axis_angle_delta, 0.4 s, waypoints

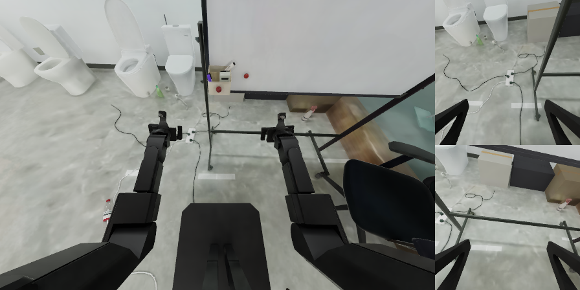R 608 -264 830, 85 -8 -52, -1 -99 13, 99. L 612 273 837, 85 9 -52, 2 -99 -15, 100. Base. Camera 218 26 1337, 50 0 -87, 0 -100 0

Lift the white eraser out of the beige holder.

right gripper: 9.9
left gripper: 9.9
base: 1.9 0.7 -0.4
